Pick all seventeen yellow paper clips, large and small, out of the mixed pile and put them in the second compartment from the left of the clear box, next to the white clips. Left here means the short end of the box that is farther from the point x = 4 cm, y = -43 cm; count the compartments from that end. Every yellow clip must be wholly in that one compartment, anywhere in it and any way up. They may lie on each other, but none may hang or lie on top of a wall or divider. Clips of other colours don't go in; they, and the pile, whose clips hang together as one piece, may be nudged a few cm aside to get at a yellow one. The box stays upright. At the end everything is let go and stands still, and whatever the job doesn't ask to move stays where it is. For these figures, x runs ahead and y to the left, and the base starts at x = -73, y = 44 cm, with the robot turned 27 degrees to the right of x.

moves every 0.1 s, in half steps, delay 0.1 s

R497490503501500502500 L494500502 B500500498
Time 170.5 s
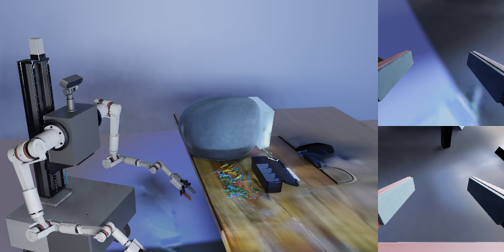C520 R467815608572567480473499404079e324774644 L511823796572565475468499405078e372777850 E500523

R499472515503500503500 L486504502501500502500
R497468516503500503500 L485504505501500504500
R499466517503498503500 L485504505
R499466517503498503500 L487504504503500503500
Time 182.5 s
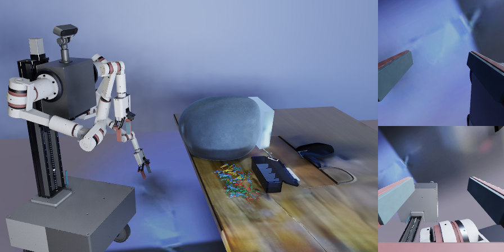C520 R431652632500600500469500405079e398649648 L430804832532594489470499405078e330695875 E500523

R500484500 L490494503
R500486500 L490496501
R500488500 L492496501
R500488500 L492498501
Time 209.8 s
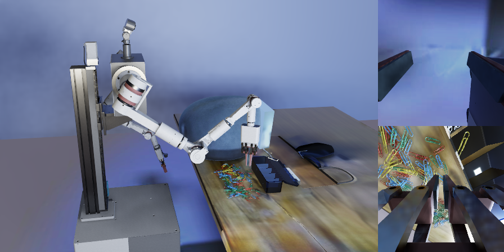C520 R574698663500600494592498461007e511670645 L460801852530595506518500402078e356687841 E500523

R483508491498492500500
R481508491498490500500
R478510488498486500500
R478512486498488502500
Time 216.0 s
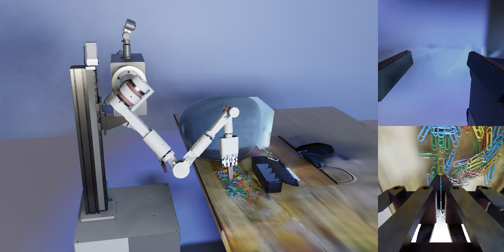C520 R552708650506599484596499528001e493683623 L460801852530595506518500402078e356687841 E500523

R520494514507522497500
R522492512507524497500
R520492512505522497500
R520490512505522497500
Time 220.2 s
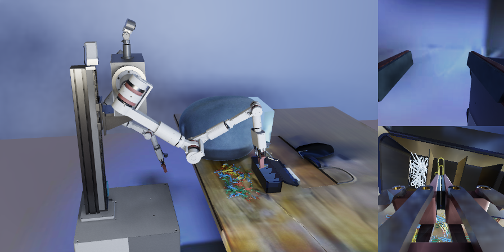C520 R593705672517599504529499404001e507671661 L460801852530595506518500402078e356687841 E500523

R500514500500500500515
R498502500500502500515
R498452500
R500404500500500500495
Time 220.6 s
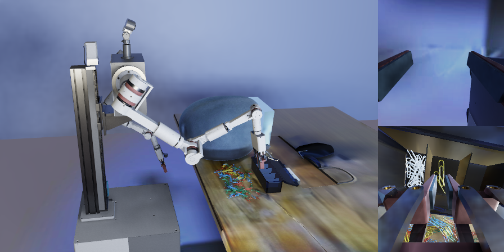C520 R592707672516599504528500404014e506672661 L460801852530595506518500402078e356687841 E500523

R493432505500498498495
R482478509501498496495
R474498507
R474496507
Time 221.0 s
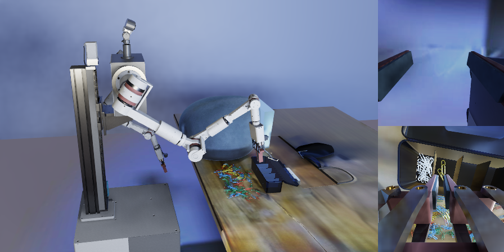C520 R591696673517598504528500404009e509669662 L460801852530595506519500402078e356687841 E500523

R474496509
R476496510502500498500
R474496509
R479496506
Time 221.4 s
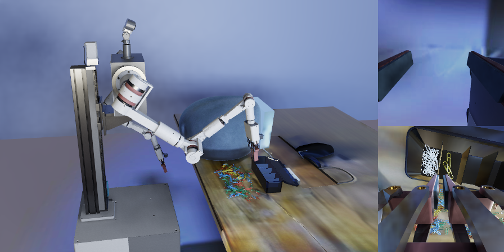C520 R585695675518598505529500404007e505672663 L460801852530595506519500402078e356687841 E500523

R481502505
R477506506500498498500
R472506507
R473506505
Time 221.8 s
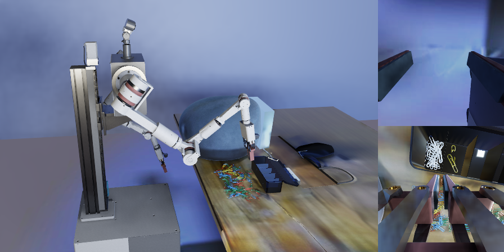C520 R580696676518598506529500404007e502675664 L460801852530595506519500402078e356687841 E500523

R475506506
R475506506502500498500
R475506506
R477506506
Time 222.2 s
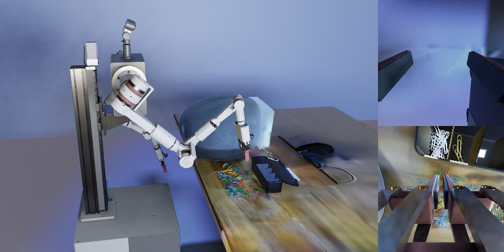C520 R574697677519598506530500405007e497679664 L460801852530595506519500402078e356687841 E500523

R477506506500500498500
R475508504
R473510503
R473510505500498498500
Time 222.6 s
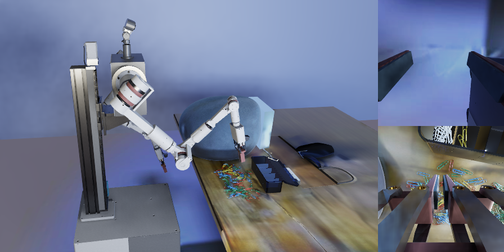C520 R569699678520598507530501405007e493682665 L460801852530595506519500402078e356687841 E500523

R475510504
R473512503
R475510506
R479508504500500498500
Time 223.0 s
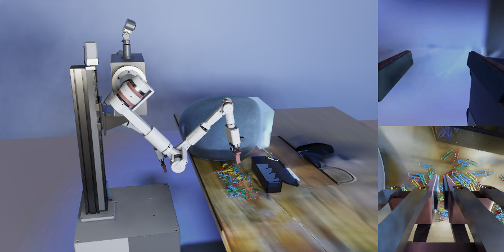C520 R563701679521597507530500405007e487685665 L460801852530595506519500402078e356687841 E500523

R477508504
R475508504502498498500
R477508504
R479508502
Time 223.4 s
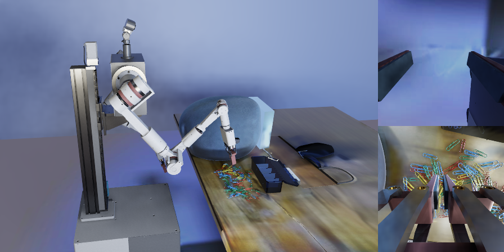C520 R558703680522597508531501405007e482688665 L460801852530595506519500402078e356687841 E500523

R481508503
R483506503500500498500
R487504502e488508488
R489504502e490506486
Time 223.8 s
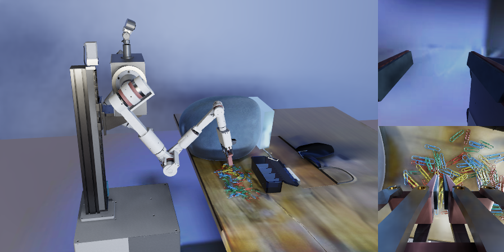C520 R555705680523597508531501405007e479690665 L460801852530595506519500402078e356687841 E500523

R490504500500498498500
R487504502
R488504500
R492502501500500498500
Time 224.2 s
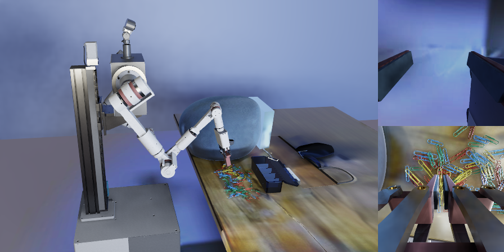C520 R552706681524597509532501405007e476692663 L460801852530595506519500402078e356687841 E500523

R491502502
R491502502
R496502501
R498504502
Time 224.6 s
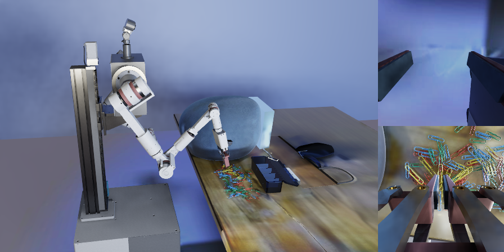C520 R551706681525597509532501405007e474692663 L460801852530595506519500402078e356687841 E500523

R500506502
R502506502502500498500
R502506502
R502504502
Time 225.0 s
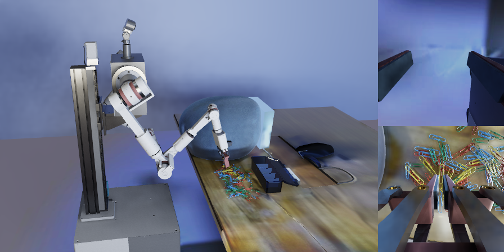C520 R551708682525596510532501405007e472693663 L460801852530595506519500402078e356687841 E500523

R506502503498502500500
R506504503
R506504503e506500489
R506502501e506498489
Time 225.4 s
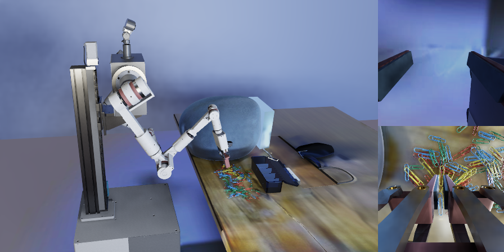C520 R551709682526596509531501405007e472693663 L460801852530595506519500402078e356687841 E500523

hold
hold
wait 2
R506500501500502500500
R509502504
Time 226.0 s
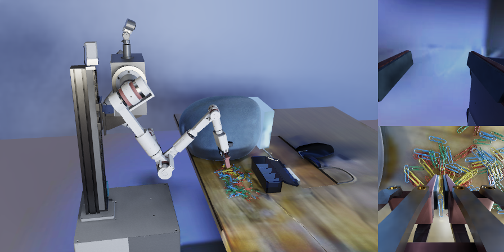C520 R552709683526596509531501405007e472693662 L460801852530595506519500402078e356687841 E500523

R511502504500502498500
R510502502
R508502503
R508502503500502500500
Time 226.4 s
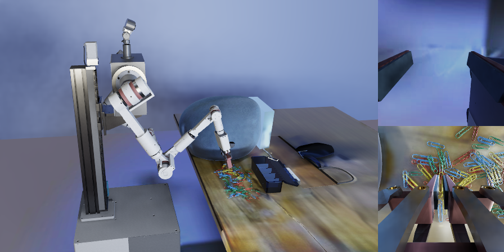C520 R554710683527596509530501405007e473693663 L460801852530595506519500402078e356687841 E500523

R508500503
R508500503
R508500501500502498500
R508500501
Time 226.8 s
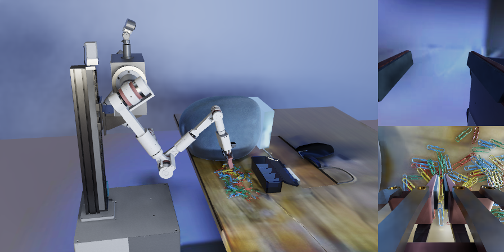C520 R556710683527596509529500404007e473693663 L460801852530595506519500402078e356687841 E500523

R506502503
R504504503
R502506500
R502506500
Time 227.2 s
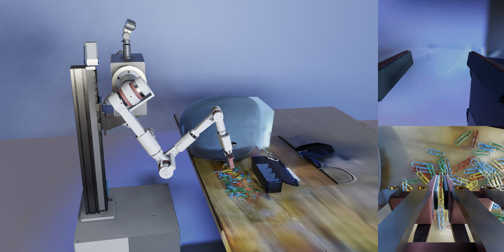C520 R558711684528596509528500404007e473693663 L460801852530595506519500402078e356687841 E500523

R502508500
R502504500
hold
hold
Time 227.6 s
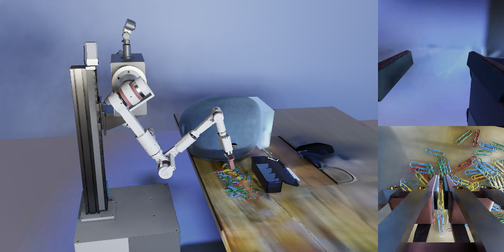C520 R558712684528596509528500404007e473693663 L460801852530595506519500402078e356687841 E500523

hold
hold
R500500500500502500494
R500500500500502500494
hold
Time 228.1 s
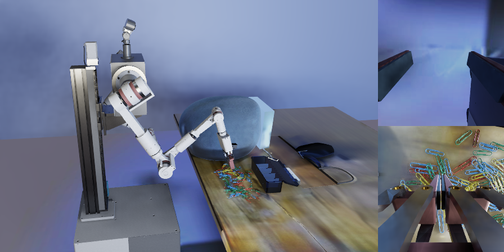C520 R558712684528596509528500404001e473693663 L460801852530595506519500402078e356687841 E500523

hold
hold
R500478500
R500458500
R502472500
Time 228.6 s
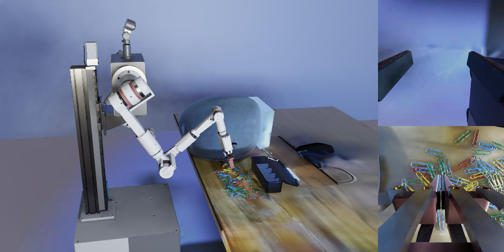C520 R558710684527596508528501404001e474692664 L460801852530595506519500402078e356687841 E500523

R502492500
hold
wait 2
R539474487500504498508
R580446476500508498500
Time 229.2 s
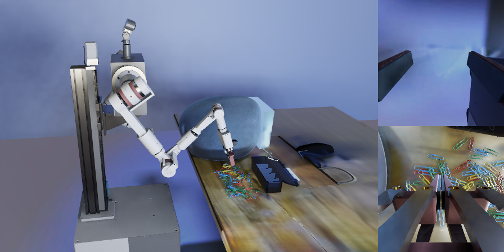C520 R559707684528596508527500404001e478690664 L460801852530595506519500402078e356687841 E500523

R594434473501510496500
R594436473501510496500
R593436472501510496500
R593436472500510498500
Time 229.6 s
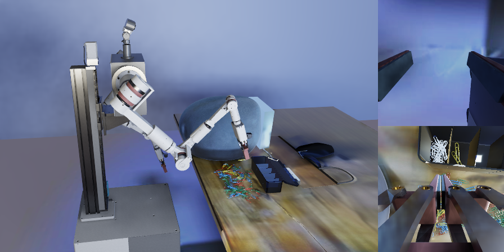C520 R578694678530595507521500402001e494681664 L460801852530595506518500402078e356687841 E500523

R554460483500506498500
R515486497
hold
hold
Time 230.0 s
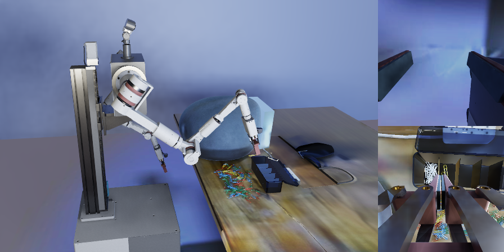C520 R588688675532595506517500401001e503674663 L460801852530595506519500402078e356687841 E500523

hold
R509506496
R520512493500504500500
R521514494
R522512492500502498500
R522512492498504498500
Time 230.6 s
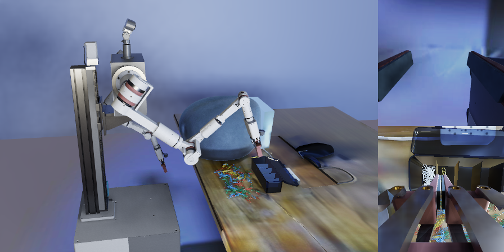C520 R591690674532595505515500401001e504674663 L460801852530595506519500402078e356687841 E500523

R520514491
R522514492500502500500
R515508495
R507514497
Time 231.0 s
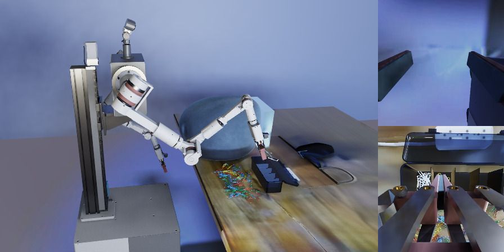C520 R596693673533594504513499401000e504674662 L460801852530595506519500402078e356687841 E500523

R504522499
R504526499
R505528497500502500500
R502528498
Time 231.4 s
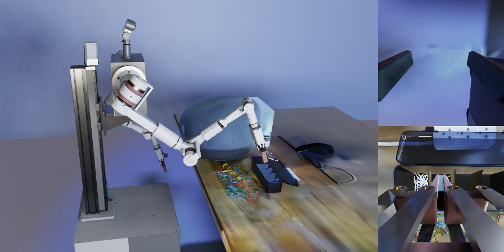C520 R598698672533594504513499401000e503675662 L460801852530595506519500402078e356687841 E500523

R502526498
R502520498
R500522500
R500526500
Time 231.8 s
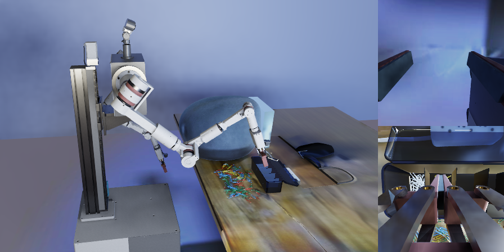C520 R598703672534594503512499401000e501677661 L460801852530595506519500402078e356687841 E500523

R500524500
R500510500500502500515
R498500500500502500515
R500454500
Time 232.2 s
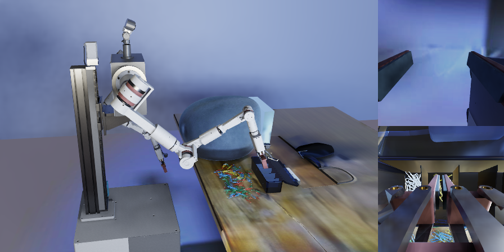C520 R598707671533594503511499401008e500678661 L460801852530595506519500402078e356687841 E500523

R500410500500500500495
R491436502500500500495
R481480505499500504500
R475494506499502506500
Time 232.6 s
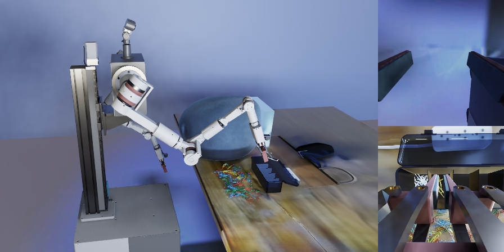C520 R597695672532595503511500401008e504674662 L460801852530595506519500402078e356687841 E500523

R475494506499502504500
R475496506499500504500
R473496503499502506500
R475494504499502506500
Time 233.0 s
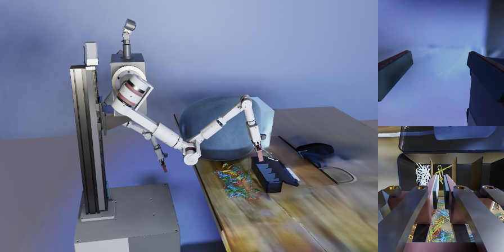C520 R591695672528596502510499400008e503674663 L460801852530595506519500402078e356687841 E500523

R477496506499502504500
R475500506499502504500
R473500505499502506500
R473500505499502506500
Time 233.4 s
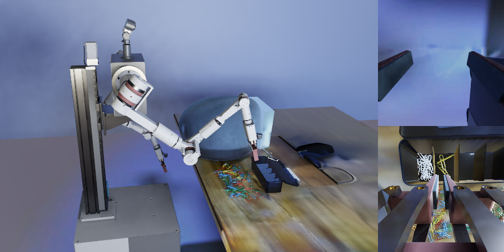C520 R585695673524597501508499400008e502675664 L460801852530595506519500402078e356687841 E500523

R475500506499500506500
R475500506499502506500
R475500506499502504500
R483500503
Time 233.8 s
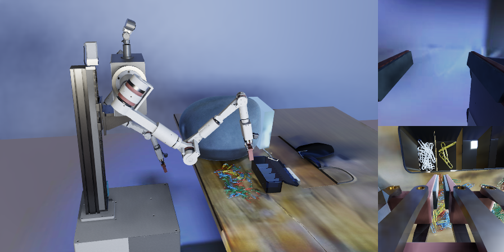C520 R580695674520598500507499400008e502675665 L460801852530595506519500402078e356687841 E500523

R486506501499500504500
R479510504499502506500
R475512506499502506500
R475512506499502506500
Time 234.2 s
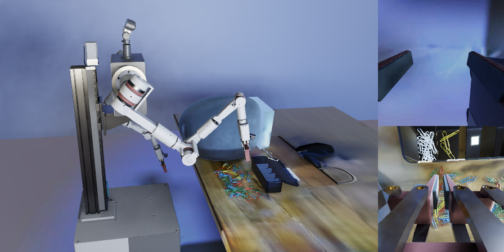C520 R575696675517599499506498400008e500676666 L460801852530595506519500402078e356687841 E500523

R477510504499502506500
R477512504499502506500
R477512504497502506500
R483506503
